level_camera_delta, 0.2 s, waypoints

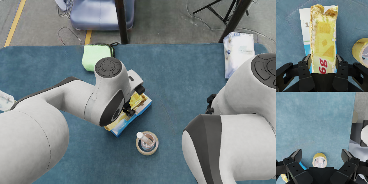R 195 572 128, 3 100 -2, 4 -2 -100, 85. L -80 764 256, 2 100 0, 64 -2 -77, 49. Camera 880, -3 92 39, 100 3 0

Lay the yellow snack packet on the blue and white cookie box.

L505521506500490503499
